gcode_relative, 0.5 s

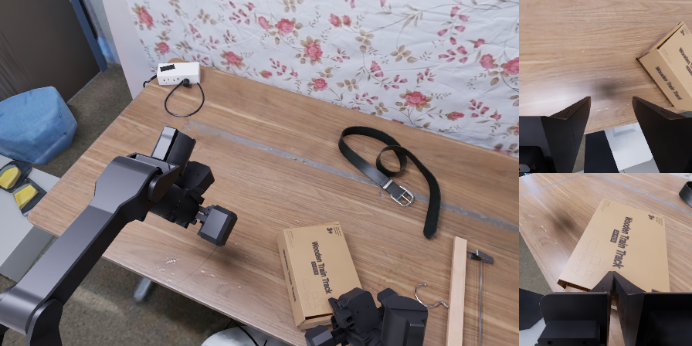R 355 -71 91, 52 57 -64, 72 -69 -2, 0. L 395 217 173, 31 -23 -92, -17 -97 18, 50. Camera 143 13 783, 54 19 -82, 35 -94 1

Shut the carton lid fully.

T1 G91 G1 X-0.2 Y3.0 Z-15.0 A-4.0 B4.0 C4.2 S0.0
T2 G91 G1 X0.0 Y0.0 Z0.0 A0.0 B0.0 C0.0 S50.4
